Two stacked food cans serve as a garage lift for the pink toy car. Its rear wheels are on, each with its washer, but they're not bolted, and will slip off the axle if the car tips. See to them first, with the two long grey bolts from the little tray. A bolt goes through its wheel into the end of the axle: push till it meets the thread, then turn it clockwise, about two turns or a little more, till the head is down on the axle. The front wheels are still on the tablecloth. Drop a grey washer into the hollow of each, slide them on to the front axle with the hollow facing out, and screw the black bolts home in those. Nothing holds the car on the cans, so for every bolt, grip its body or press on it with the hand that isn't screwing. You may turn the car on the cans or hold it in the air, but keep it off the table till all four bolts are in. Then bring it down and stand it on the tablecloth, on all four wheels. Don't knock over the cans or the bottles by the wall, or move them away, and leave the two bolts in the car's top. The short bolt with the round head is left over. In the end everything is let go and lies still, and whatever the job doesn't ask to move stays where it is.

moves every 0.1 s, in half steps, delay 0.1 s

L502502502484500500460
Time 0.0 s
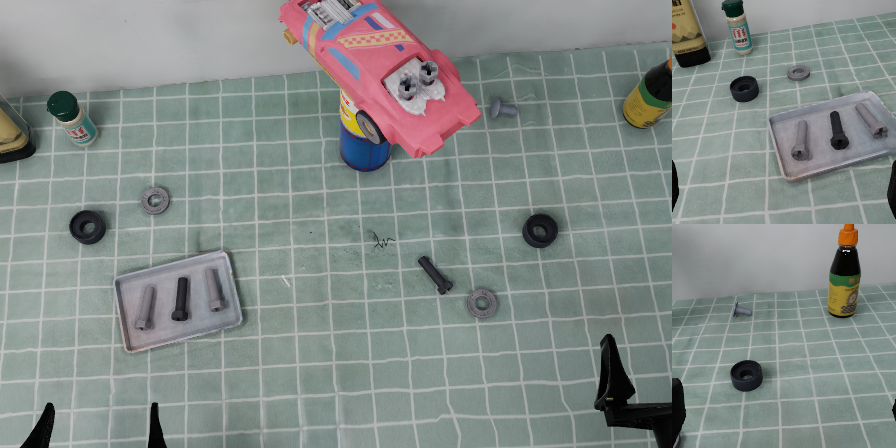C571 R587697284496527596600505502100 L439703268493537593599514501100

L502502504468500501460
L503502514448500499460
L502500524438500496460
L505508537432500496470
L506514547430500495486
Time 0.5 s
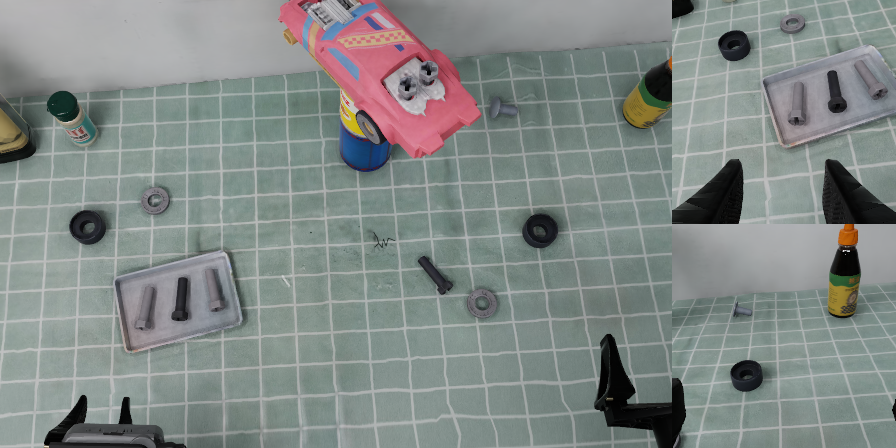C571 R587697284496527596600505502100 L439704270494563578599515496031

L505526557428500495500
L504536567428502497500
L503550575428502495500
L505560579428500495500
L505564579434500494500
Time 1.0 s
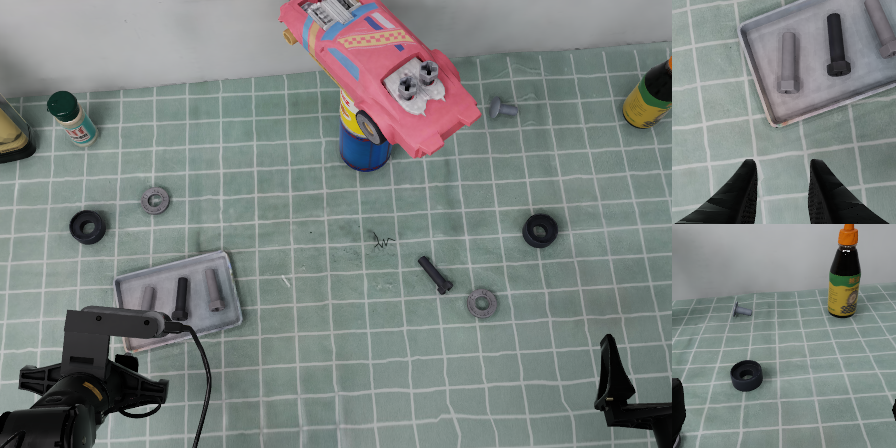C571 R587697284496527596600505502100 L440710283495593537599509489023

L505564575440498494500
L506556565452498496500
L507548557460498496500
L506538541470498495500
L505528529476498496500
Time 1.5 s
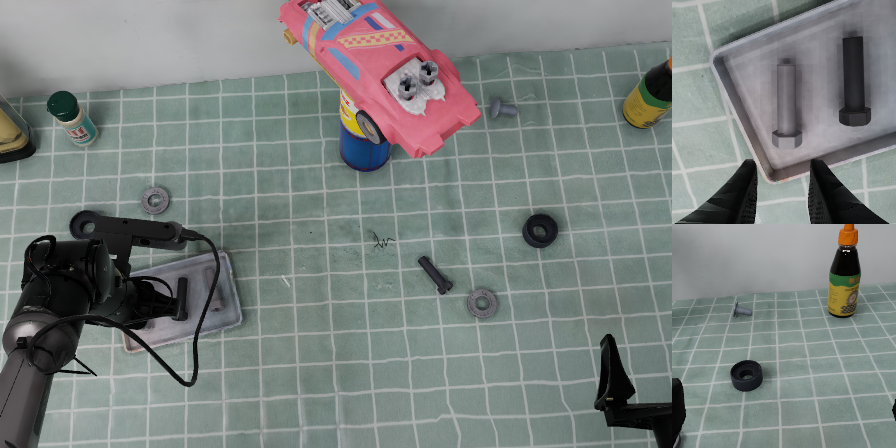C571 R587697284496527596600505502100 L439722298497600502599503487023

L507518513484498497500
L506508505490498497500
L506504499
L506502499
L506502499
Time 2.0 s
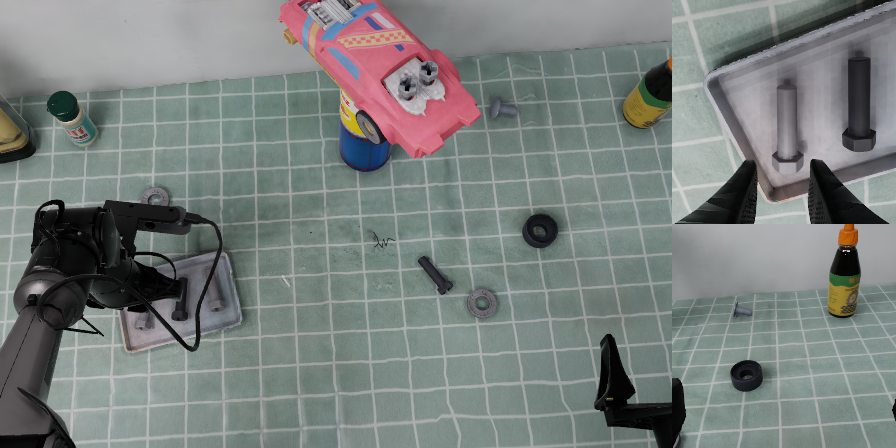C571 R587697284496527596600505502100 L439725301498600495599502487023

L506502499
L504502498
hold
hold
hold
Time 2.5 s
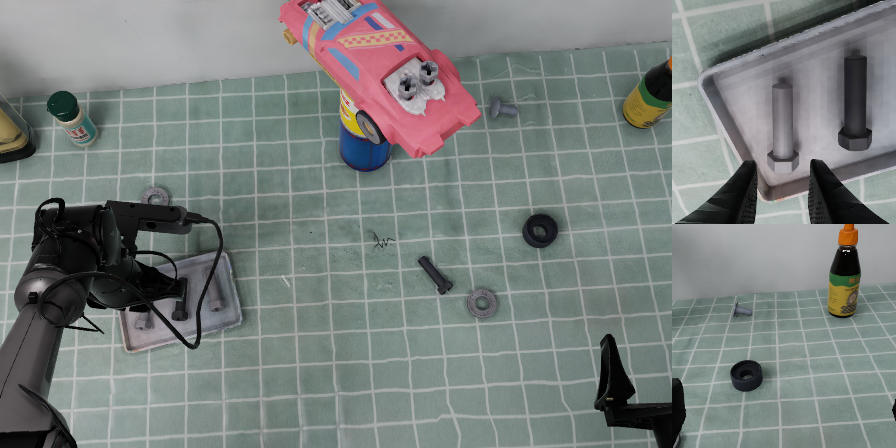C571 R587697284496527596600505502100 L440725301499600493599500488023

hold
L498518500502498500500
L496534498502496500500
L496548496
L496556496502496502500
L496550498
L496544498
L498534498
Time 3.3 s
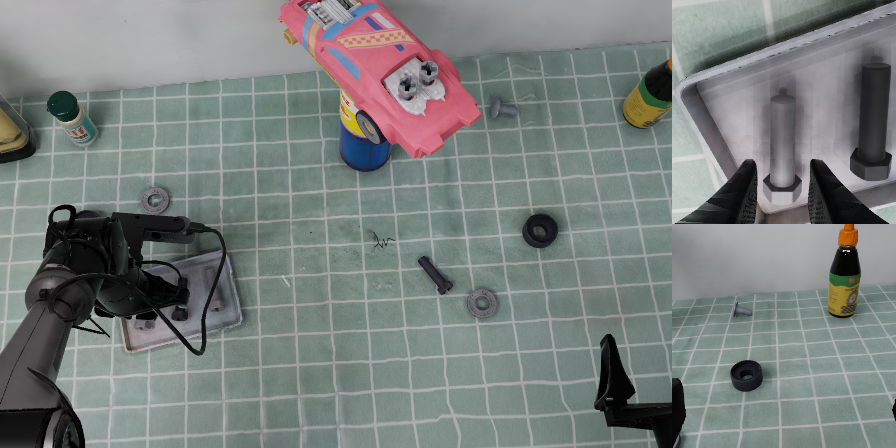C571 R587697284496527596600505502100 L440733300499600492599500490023

L498528498
L498518498
L500510498
L500506498
L500506498
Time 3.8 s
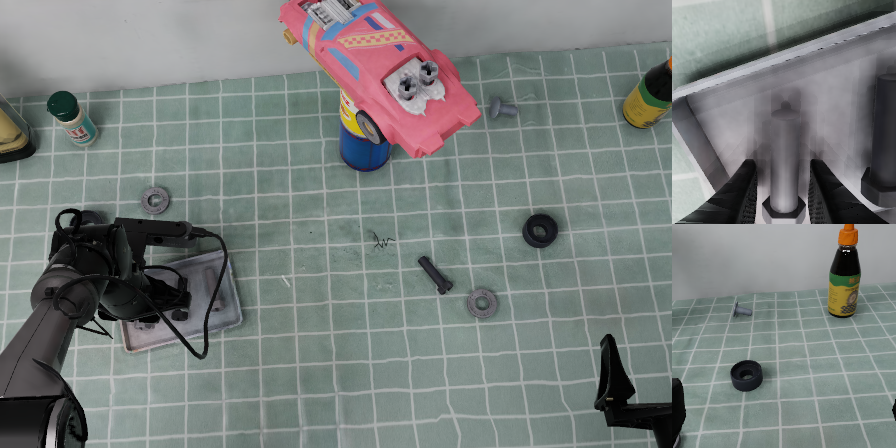C571 R587697284496527596600505502100 L440737300499600493600501490023

L500506498
L500506498
L500504498500500500477
L500502498500500500477
L500502498500500500490
L500502500500500500490
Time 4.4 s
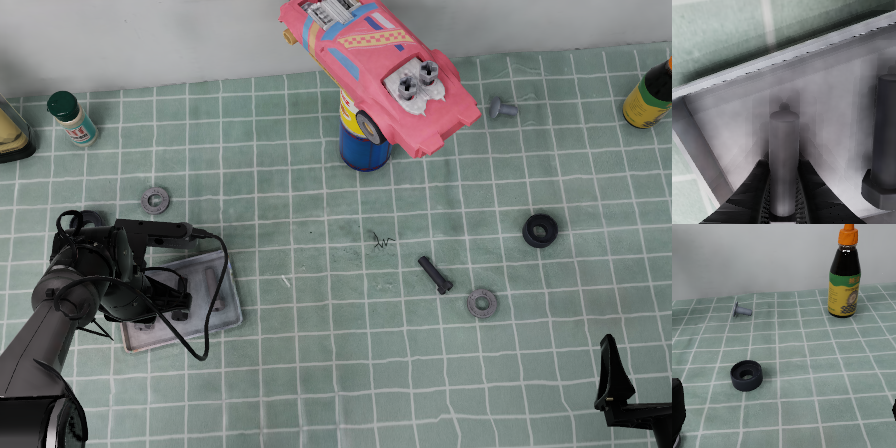C571 R587697284496527596600505502100 L440737299499600493600501490010

L500502500500500500490
R477504510493490507460 L500476502
R454510520487480515460 L502450504
R411510530480464524460 L537434512520496504490
R382504535477454530464 L573424519541494510490
R358492533479450534477 L615440515560494504490
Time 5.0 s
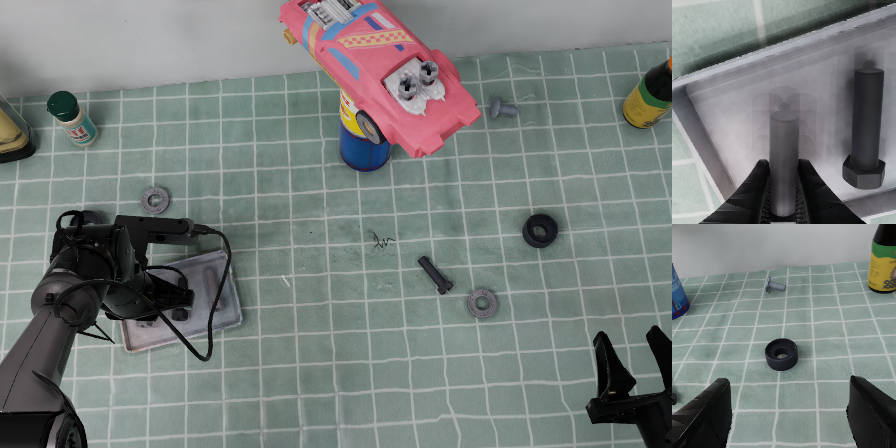C571 R577701287480537591598514516048 L443732300498600497600502492010

R349482530481450534491 L638460509571494493490
R351480524483456533500 L641466515573498475490
R394482518488466525500 L595472519552500477490
R390484514484462525500 L590464529551502471490
R372490512475452528500 L599456537552508463490
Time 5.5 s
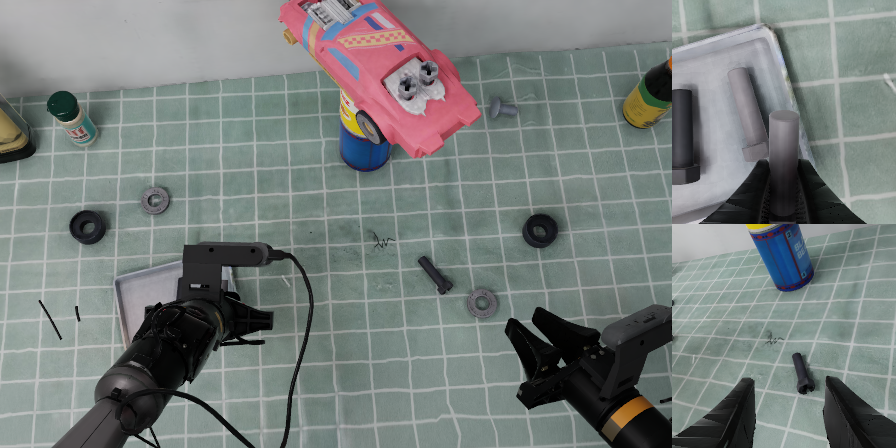C571 R551701291447543573585536539032 L467727300504593536600498494010

R346494512467442531500 L621446541555514449490
R355494521467444531500 L620440543549522446490
R410492516480464522500 L590448529534520457490
R429494524480470518500 L595450519527526452490
R445500529480474516500 L602458502517534449490
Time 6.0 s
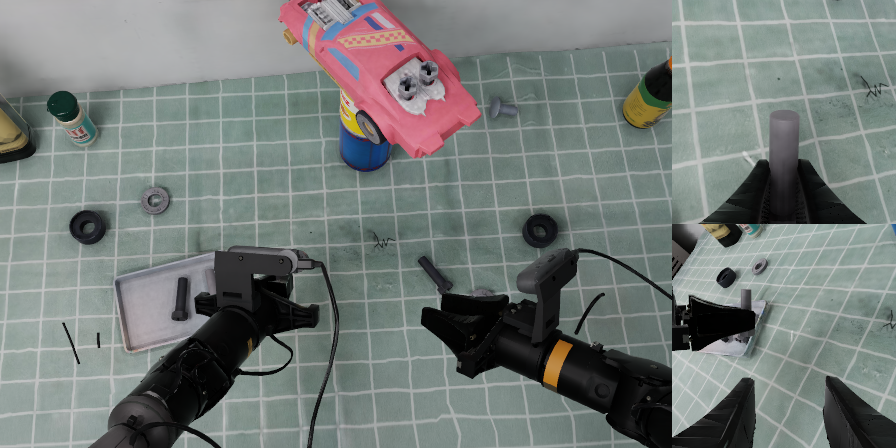C571 R526702295421544542561560552032 L489719307537571560593470479010

R450504536477472514500 L613456495512540441490
R467504527481476510500 L602458479501542442490
R480504520485482509500 L587464472495544445490
R489502509493490505500 L565468470492538455490
R493498505498494504500 L549468472493532463490
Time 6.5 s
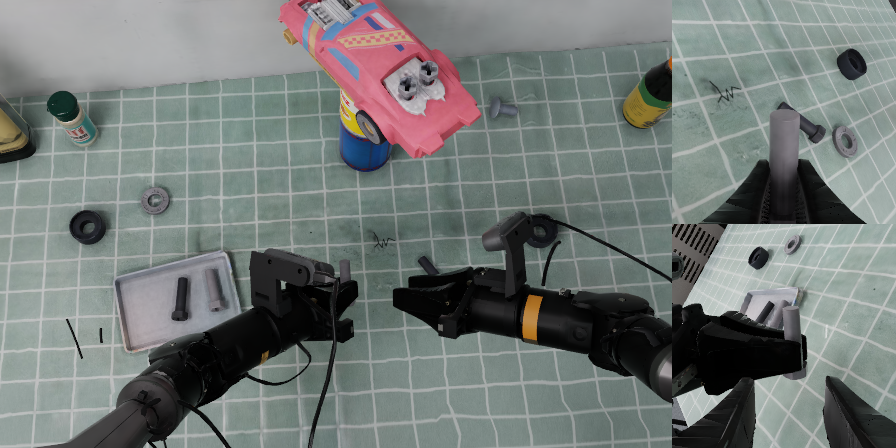C571 R520703299413543525550570551032 L507715302572552546569441459010

R497496506 L532472479494524475490
R497496506 L521476488496518482490
R499496506 L512482499499510490490
R499496506 L505484507503504494490
R500496504 L501486512
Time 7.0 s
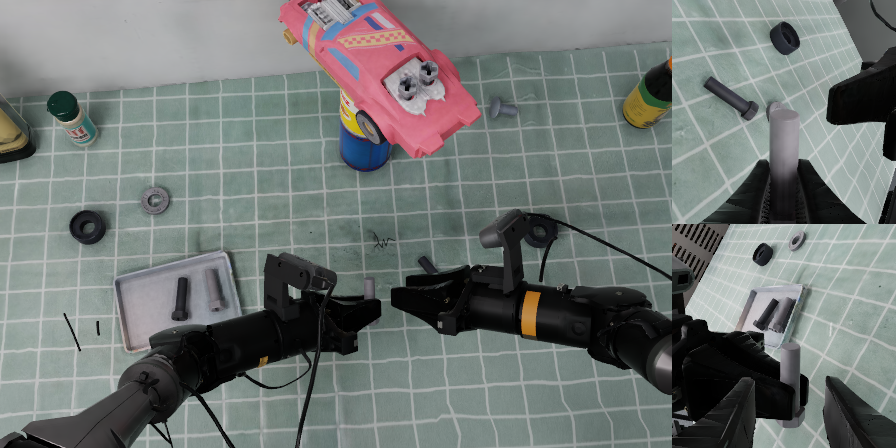C571 R519703300413543523548571551032 L513712297584543532554429455010

L501486512506500497490
L501486514506500499490
L501488514506500499490
L499490512
L499494508
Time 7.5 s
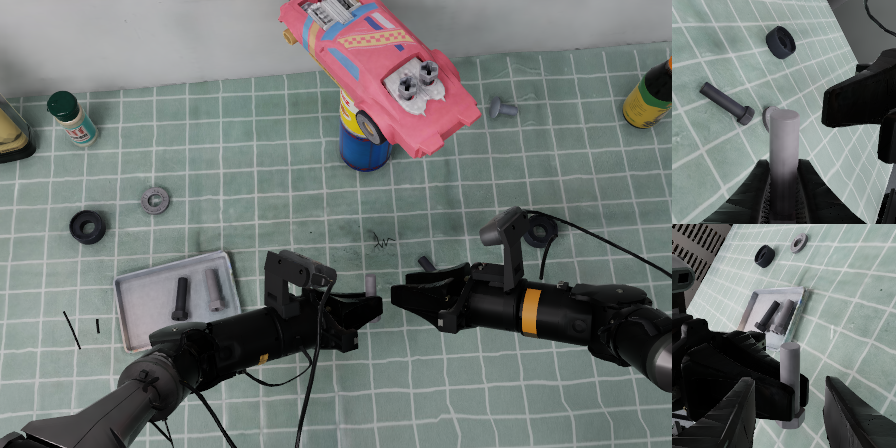C571 R519703300412542523548571551032 L513711298585542533553428454010

hold
hold
hold
hold
R485504507500498502500
R473506514499498506500
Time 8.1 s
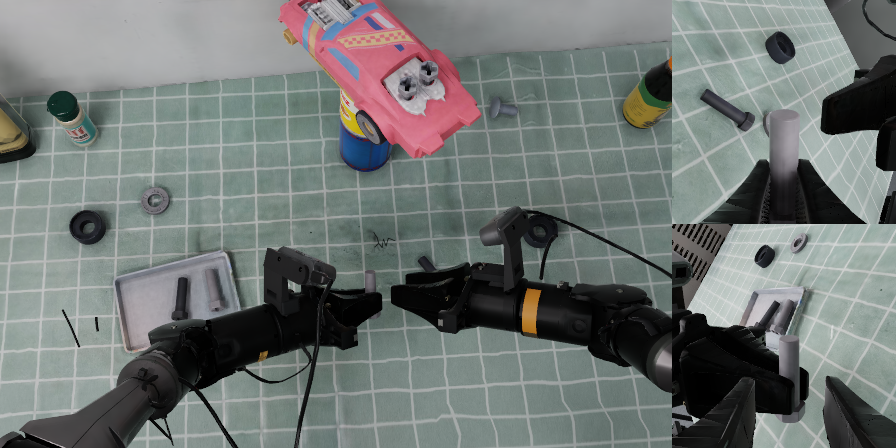C571 R519703300412542523548571551032 L513711298585541533553429453010

R475506512
R475504510501498506500
R475502510
R473502512501498506500
R481500508
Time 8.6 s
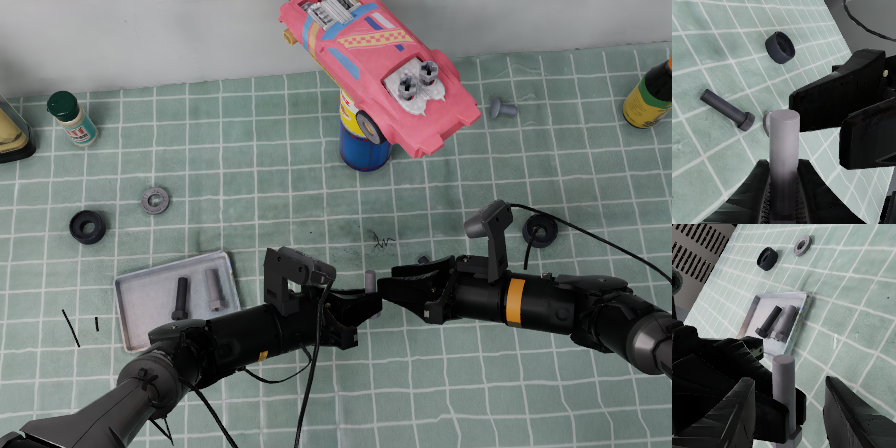C571 R515705303411540522545573552032 L513711298585541533553429453010

R483502506
R484502504
R480502504
R484502502
R486502503
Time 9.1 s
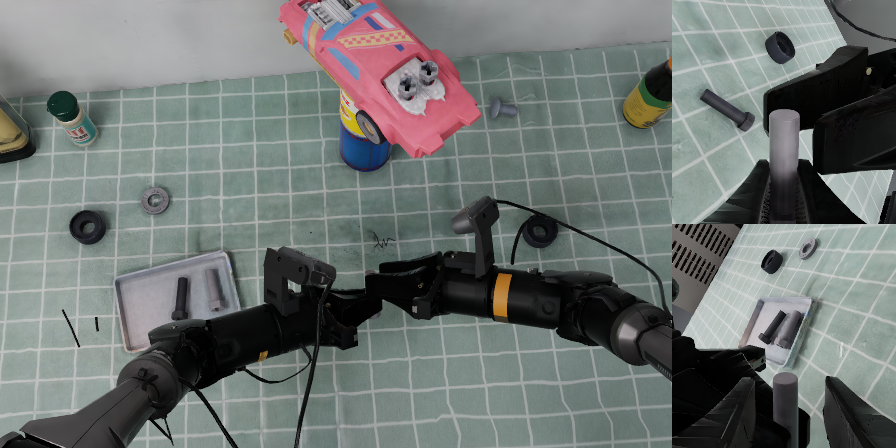C571 R512706304410538521544573552032 L513711298585541533553429453010

R487504505
R489504505
R494502503
hold
hold
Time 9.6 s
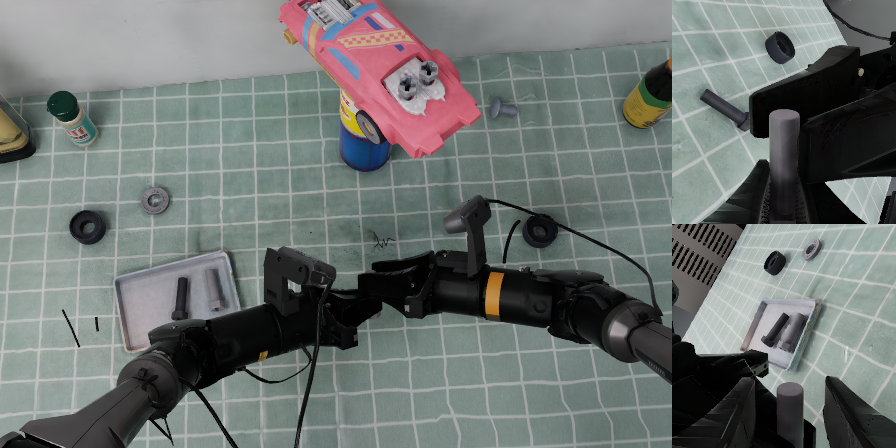C571 R510706304410538521543574552032 L513711298585541533553429453010

hold
hold
R500502502500502498468
R502502502500502498468
R500502502500502500482
R502500502500502500490
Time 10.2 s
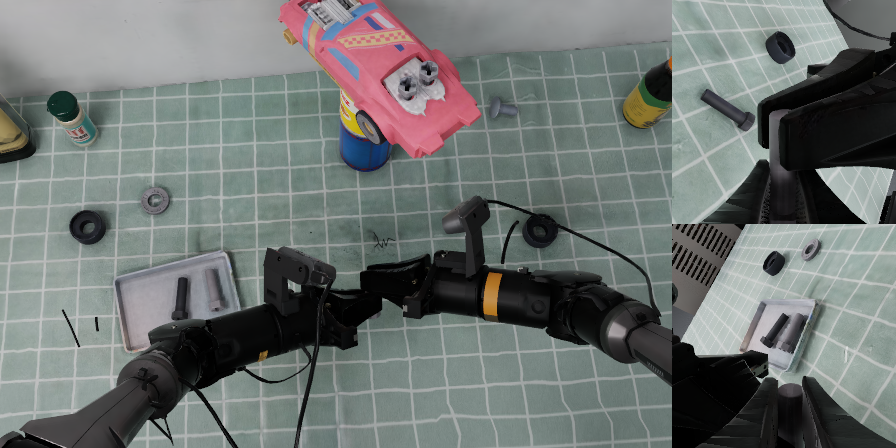C571 R510706304410538521543573552011 L513711298585541533553429453010

R502500500500502500490
R502502500498500500490
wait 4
L500500498500500500520
L500500498500500500520
L498500500500500500515
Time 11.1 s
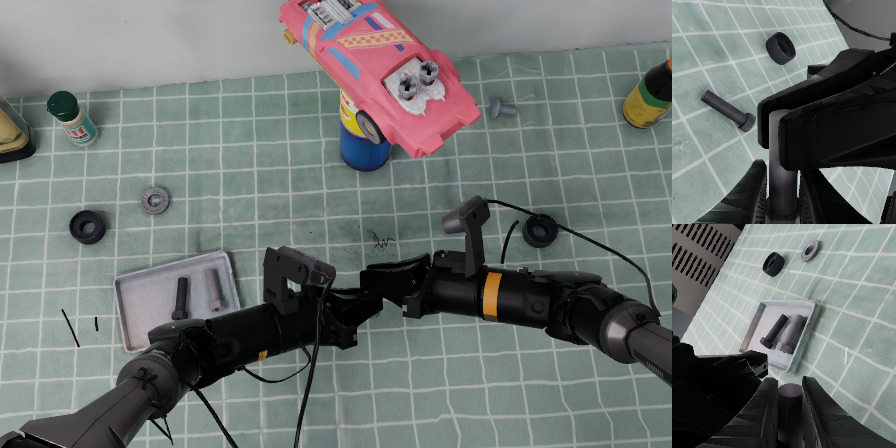C571 R510706304410538522544574552011 L513711299585541533553429453021

L498500500
hold
hold
hold
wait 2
L481492492
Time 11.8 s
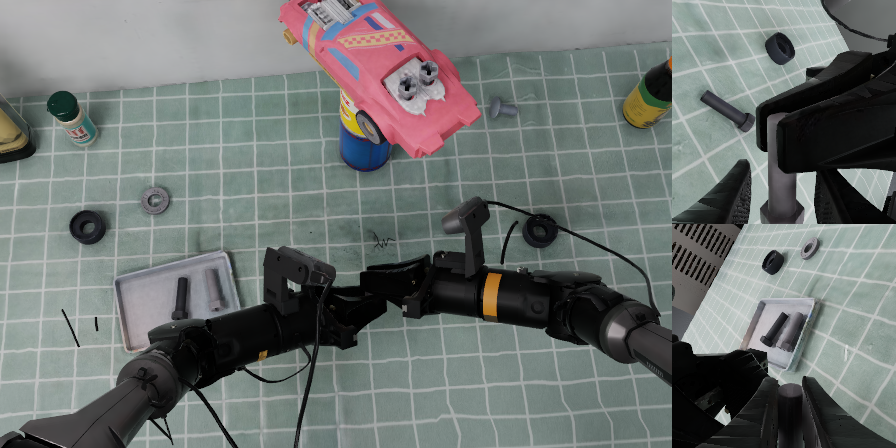C571 R510707304410538521544574551011 L513711299585541533553429453029

L463482486
L434466494503486490500
L415452504506474482500
R491494507500514498490 L411454532512458477500
R485488513498526496490 L414460558519446474500
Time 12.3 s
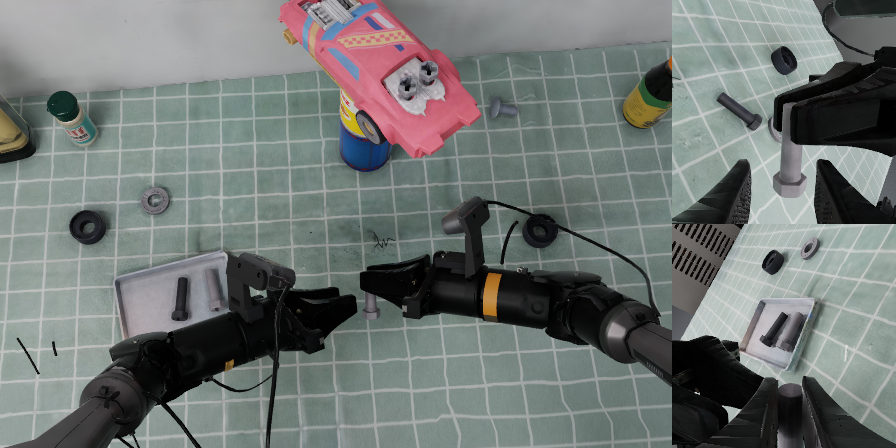C571 R510707304410538521544574552011 L503706298584536540552426457029

R488488519491546493490 L432468562522442480500
R500490522483558490490 L444472557523440486500
R518504518473564489490 L481486526516452496500
R533516511465564487490 L518492498510464503500
R546528498455562488490 L549498468502480504500
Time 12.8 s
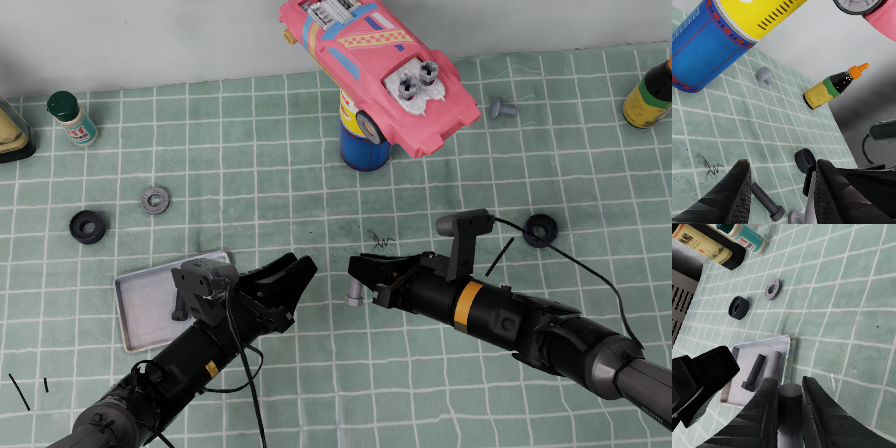C571 R508705308425547547563573526011 L494700307566520572558425468029

R553536489449558487490 L561502451495490506500
R552536481443552491490 L555508447491498505500
R548534476438546492490 L547512448489502505500
R534522475436540500490 L532510459491502505500
R527514474435536508490 L523510466493502505500
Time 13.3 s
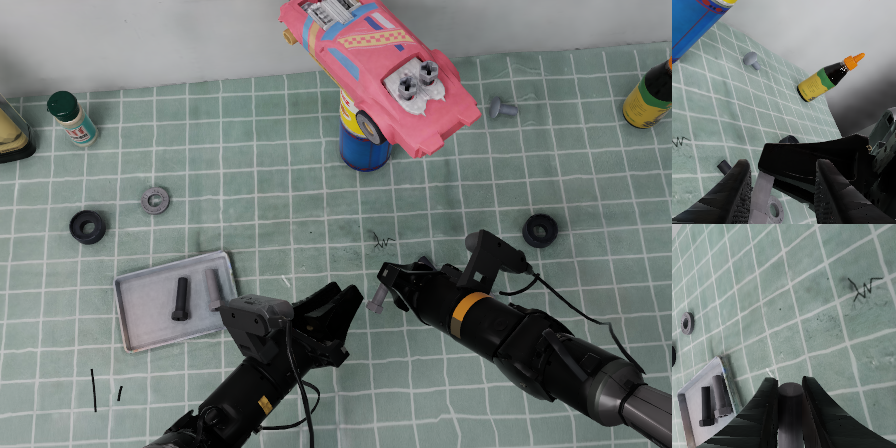C571 R518713306449572547570567475011 L506700297565523573559425471029

R513498485440530516490 L510508479496500504500
R506486497446524523490 L503506488
R497474508459516526490 L499504494
R493474511467512527490 L498504496
R491478509476508522490 L498504496
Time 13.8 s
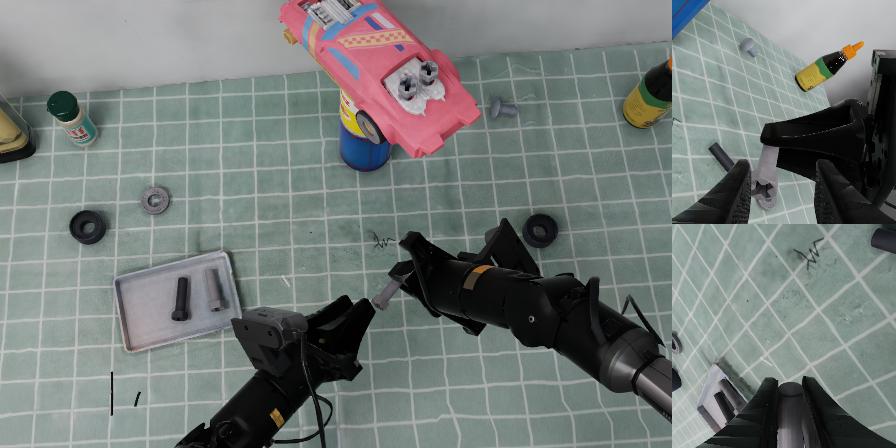C571 R520710307445578532554561442011 L508701295565524572560425472029

R491480507482506518490 L498504496
R494488501487502511490 L498504496
R496494496491500507490 L498502498
R497498494494500503490
R497498494
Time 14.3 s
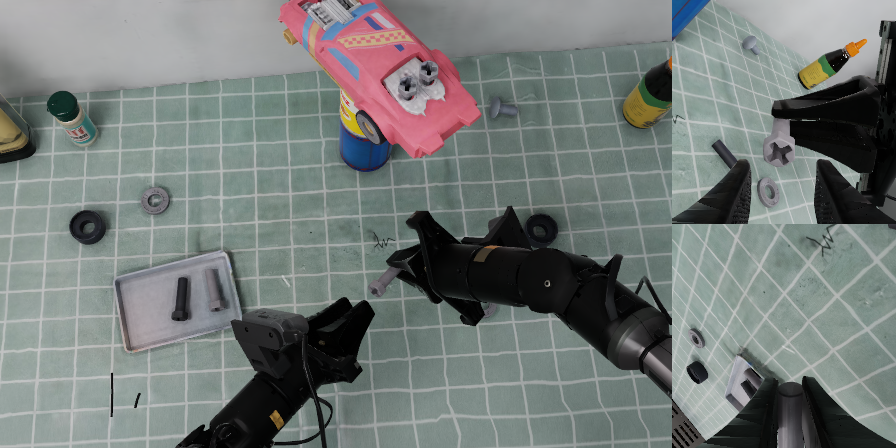C571 R519708308441576528548561437011 L508701294564526572560425473029

R497500494
R497500494
R498500496
hold
hold
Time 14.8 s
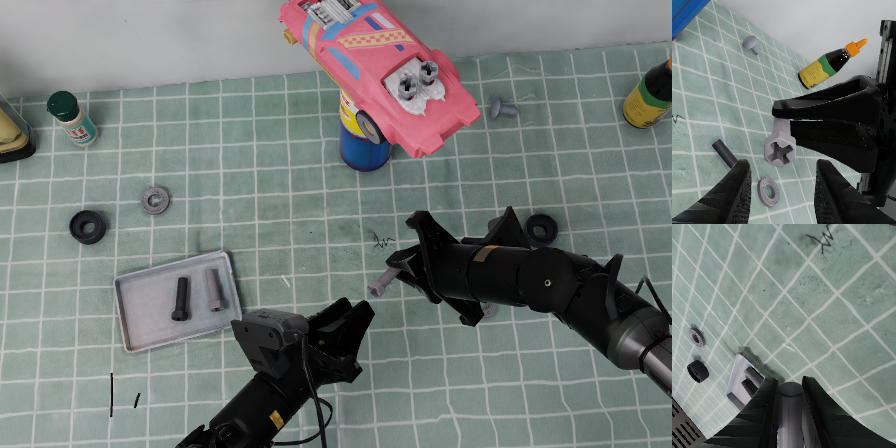C571 R519708308441576528548561437011 L508701294564526572561425473029

hold
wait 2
L509506507498498496500
L517510514499496494500
L520512518499496492500
L522506522501496490500
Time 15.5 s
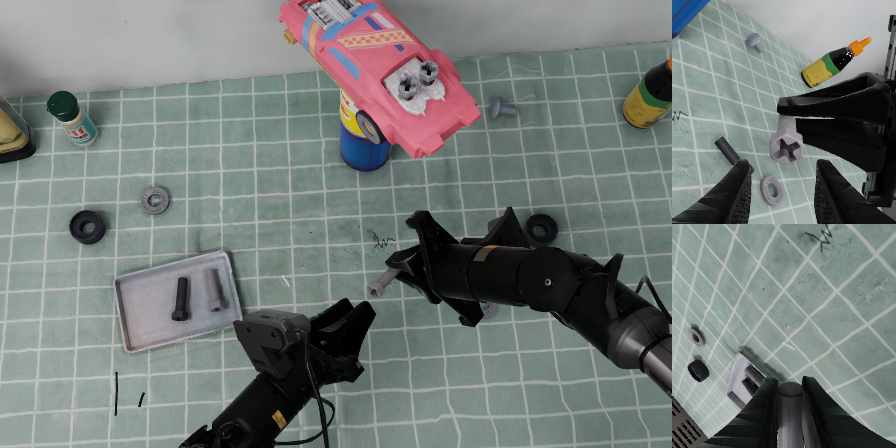C571 R519708308440575527547561436011 L509703295563527573561425474029

L522500520501498490500
L520498520501498492500
L518498518501500494500
L518500518
L516502520
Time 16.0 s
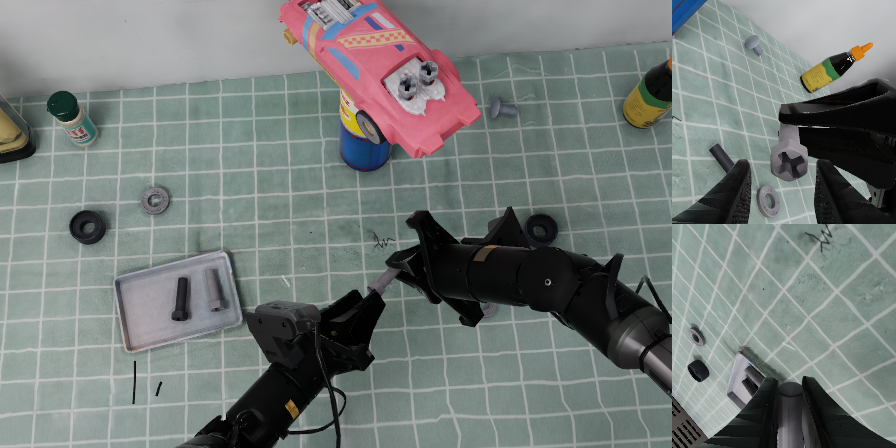C571 R519708308440575527547561436011 L511704298563525573559424475029

L512500517
L509498513
L507496509
L507496509
L505496509
L505496509
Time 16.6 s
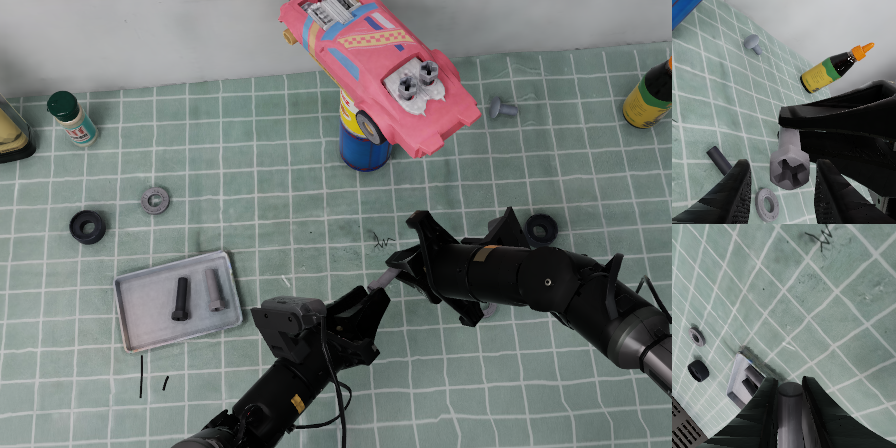C571 R519708308440575527547561436011 L513705299564525573559423475029

L503496506
L504498502500498498479
L502498500500498498479
L500500500500498498490
L500500502500498500491
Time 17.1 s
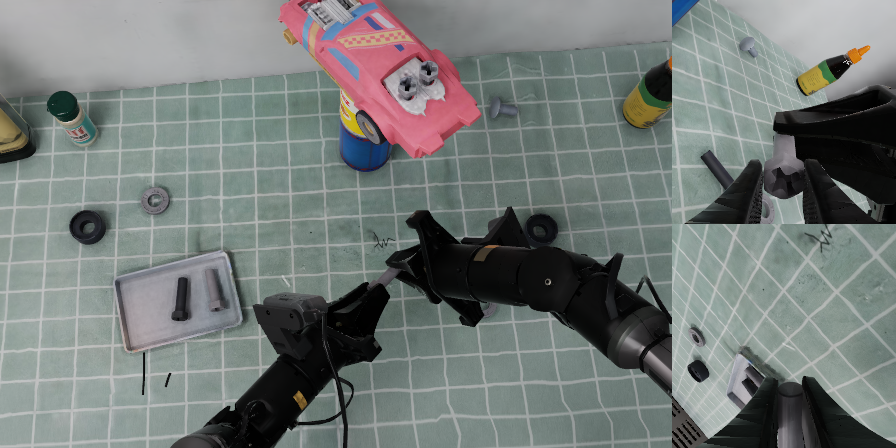C571 R519708308440576527547561436011 L513704300564524573558423475018

L500500500500498500491
L498500500500498500491
hold
hold
hold
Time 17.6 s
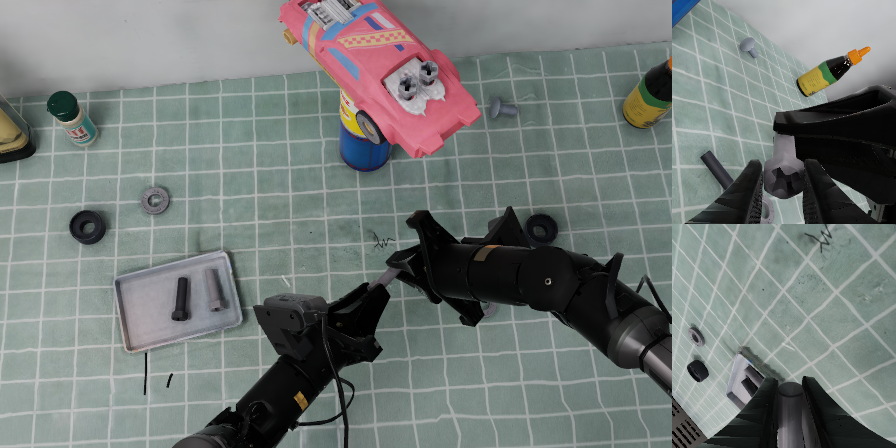C571 R519708308440576527547561436011 L513704300564524573558422475018

hold
R498500498500500500520
R498500498500500500520
R500500498500500500516
hold
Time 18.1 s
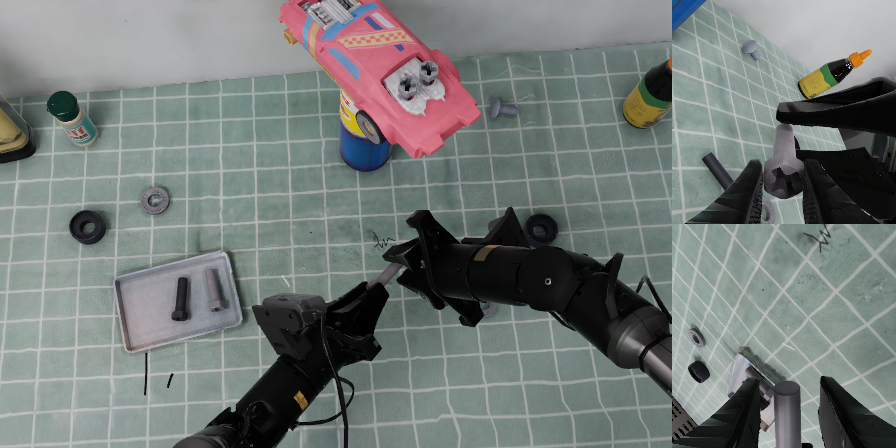C571 R519708308440576527547560435028 L513704300563524574558422476018

hold
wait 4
R515480493
R529462487502498500500
R541442490515484491500
R551436497530472481500
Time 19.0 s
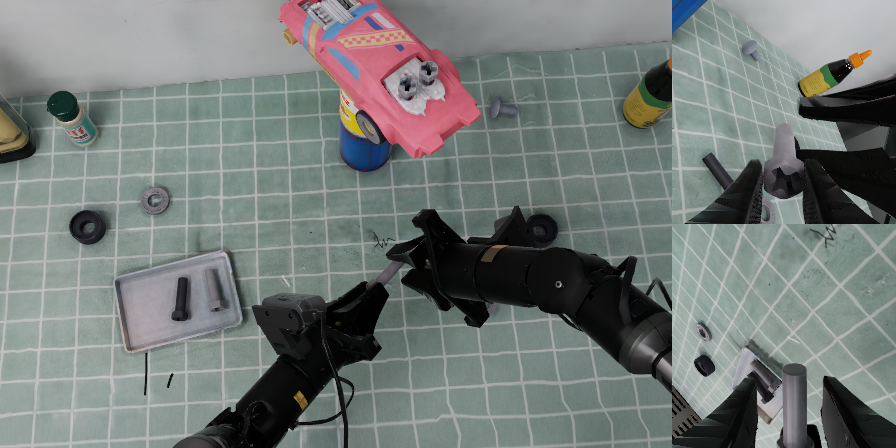C571 R521702307439575528548562438030 L513704300563524574558422476018

R539446514543460472500
R524454526551454469500
R515460538555452467500
R512460541556452465500
R514456545558454465500
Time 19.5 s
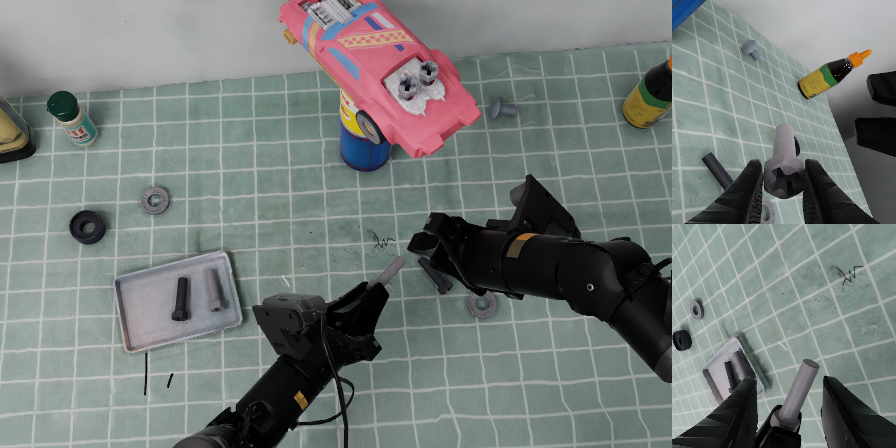C571 R526693310445577533574563477030 L513704300563524574558422475018

R516452548558454463500
R517450550558456463540
R517444552560456463540
R519440554560458461540
R521434554560460461537
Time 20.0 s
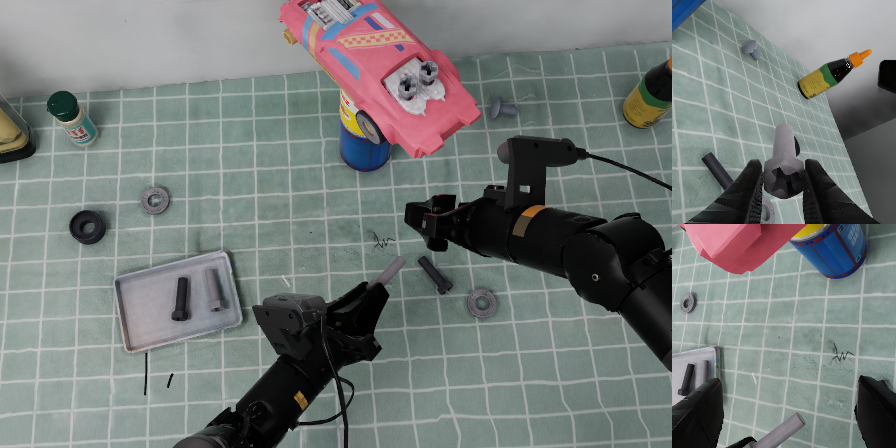C571 R528685317449575543586546521069 L513704300563524574558422475018

R521432554558466463524
R521434550556470465510
R520440544547476470500
R518442540542480476500
R515450534534486483500
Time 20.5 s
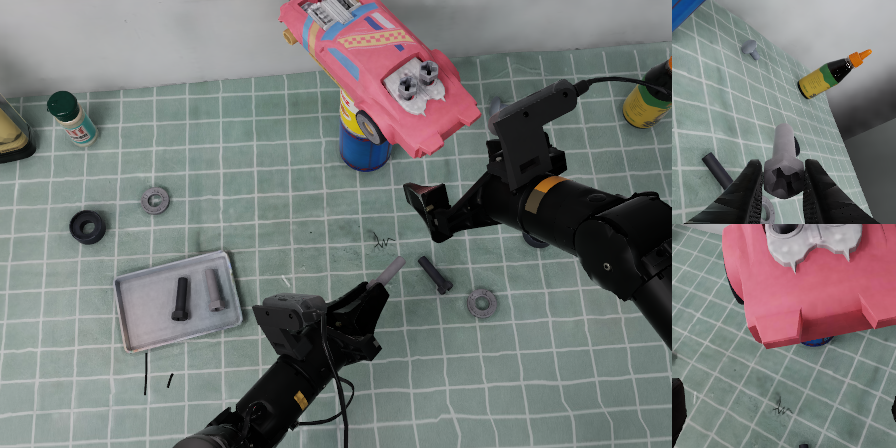C571 R531675325454570554584514553099 L513704300563524574558422475018

R514458527527490486500
R510468521519496494500
R506474517514500497500
R505478514510502501500
R505480514510502501500
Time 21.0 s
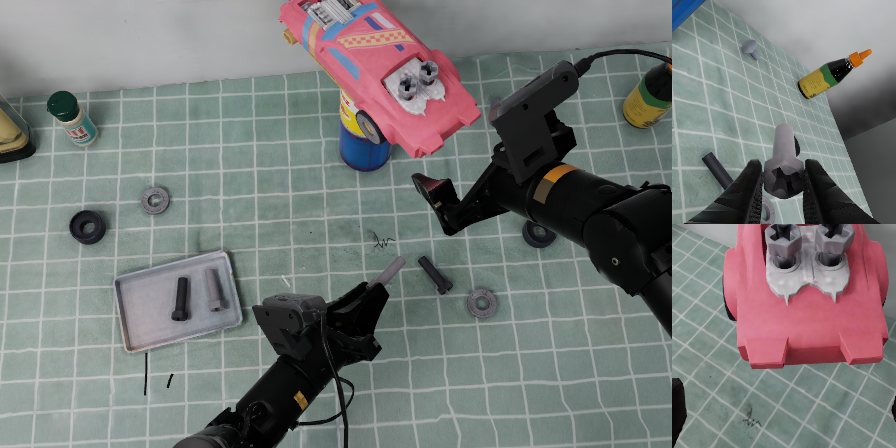C571 R532672328456568558580502559099 L513704300563524574558422475018

R503480514510502503500
R503480514508502503500
R503482510508502503500
R503488506
R502496504
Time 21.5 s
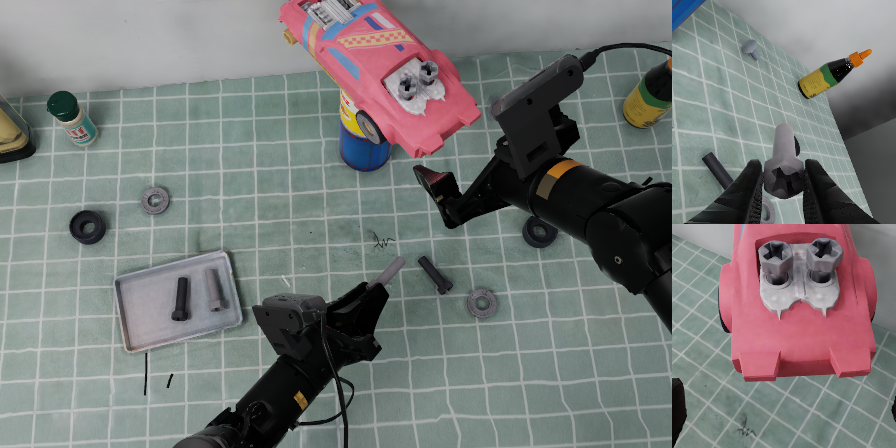C571 R532670329455565561581501559099 L513704300563524574558422476018

hold
hold
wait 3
R497512514498496500500
R495520530498492498500
R486528537498492500500
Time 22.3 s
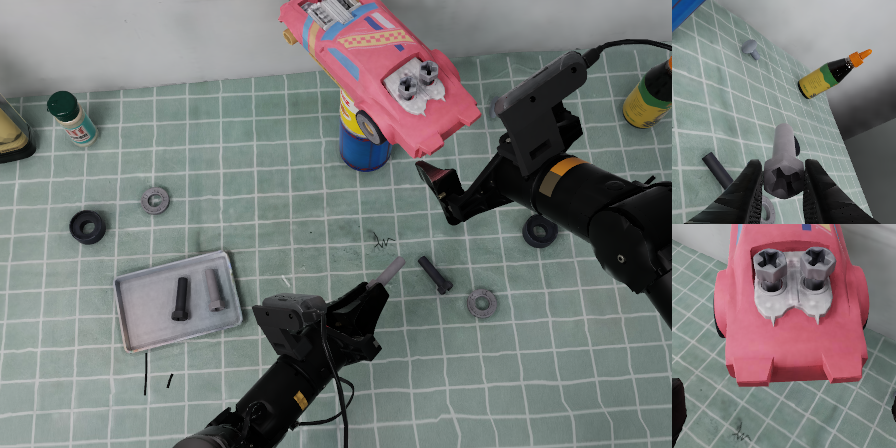C571 R533670331455565561580499560099 L513704300563524574558422475018

R479530534
R475526526
R482516516
R483512512
R483510510
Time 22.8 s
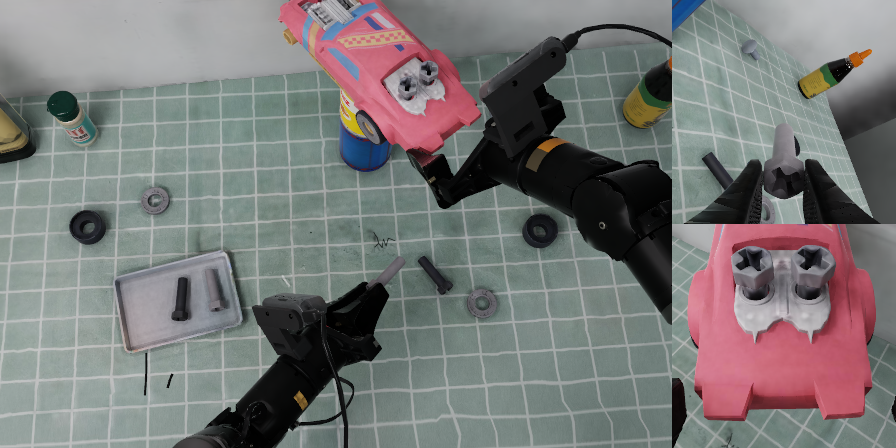C571 R531675336454566560579499562099 L513704300563524574558422475018

R481512512
R481514512
R483510508
R483510506
R483512508
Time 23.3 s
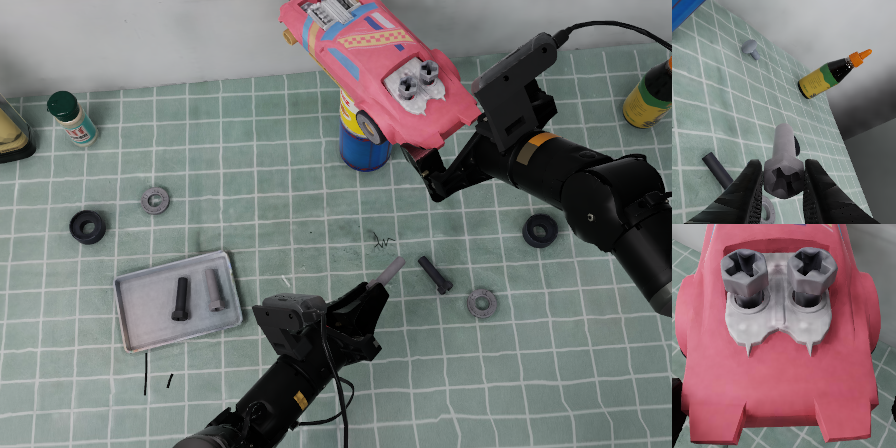C571 R530677339454565560579499561099 L513704300563524574558422475018

R483510506
R486506503
R488502501
R490502501
R490502499
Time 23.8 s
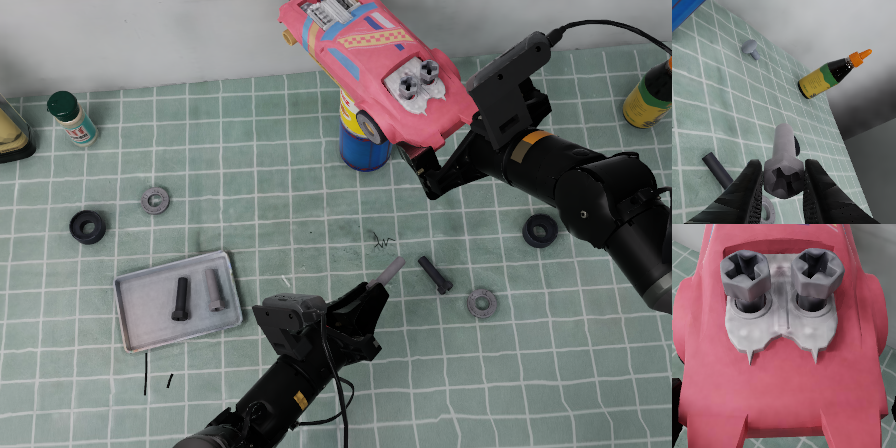C571 R529677339454565560579499561099 L513704300563524574558422475018

R490504499
R492502499
R494502499498500502495
R498500500500500500495
R500500500500500500494
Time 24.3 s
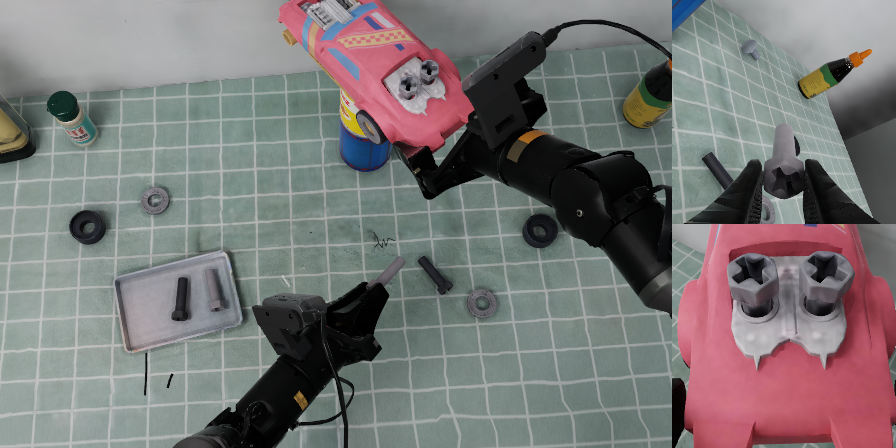C571 R528678339453565560579500562097 L513704300563524574558422475018

R500500500500500500494
R500500500500500500494
R500500500500500500494
R500500500500500500495
R500500500500500500495
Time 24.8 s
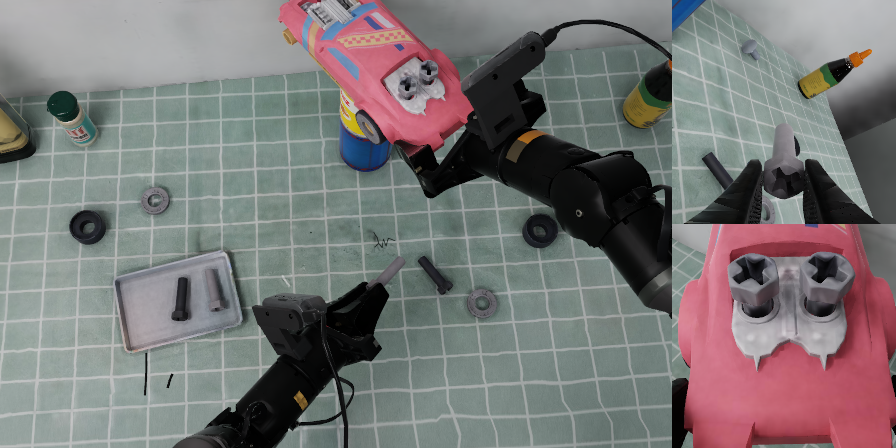C571 R528678339453565560579500562093 L513704300563524574558422475018

R500500500500500500507
hold
hold
hold
R506500505500494500490 L494486518497502488490
R511502507500490500490 L487470533492502475490
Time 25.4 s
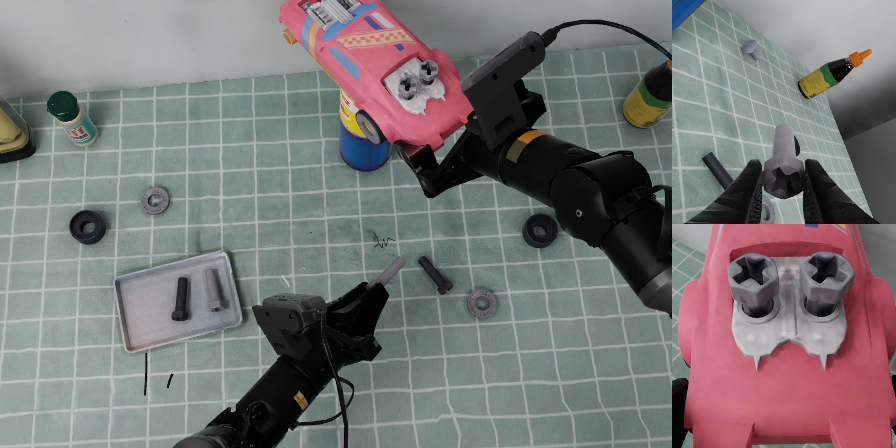C571 R528678339453565559578500562093 L513704300563523574558422475018

R511502507500486498490 L473448556486502458490
R512500505498488498490 L465428573481504448490
R510500503498492498490 L457414576479504442490
R508502501 L453408572478506440490
R506502501 L456412560479508446490
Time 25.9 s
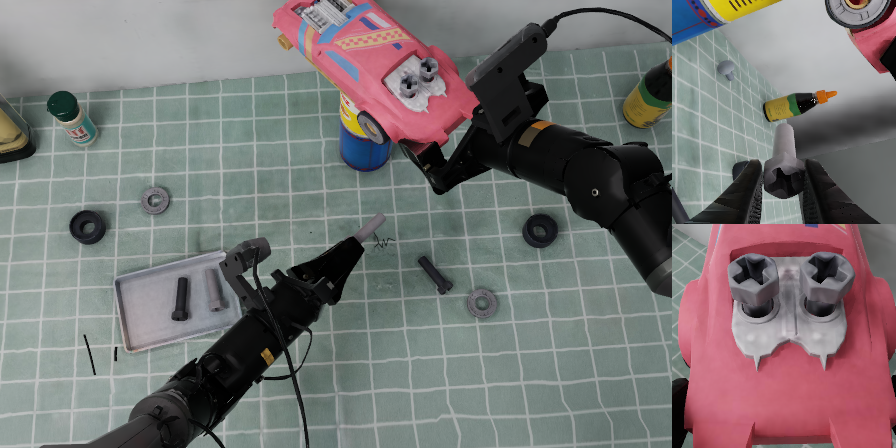C571 R528678340449565556574500567093 L506695312569514571532406487018

R506502501 L459418554480506452490
R506502501 L471430548483506462490
R504502500 L484442547487504469490
L500458538492504481490
L513476531497502490490
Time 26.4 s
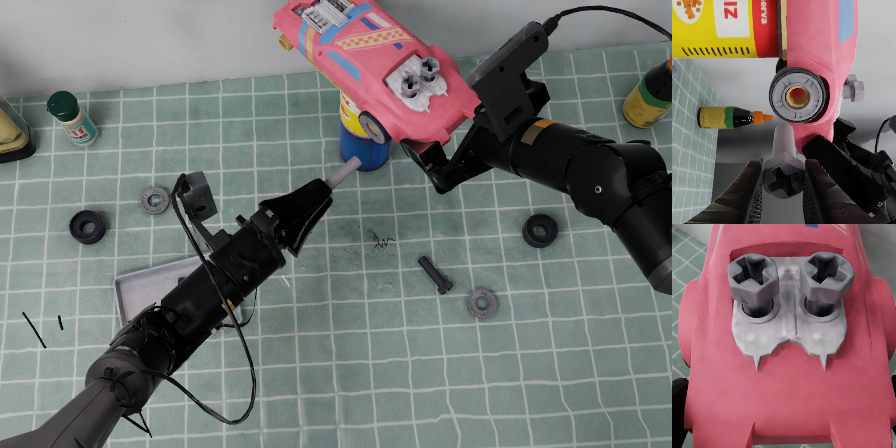C571 R529678341449565556573500568093 L499681323573501568501400501018

L512492521
L507502515
L503504510
L503502510
L503502510
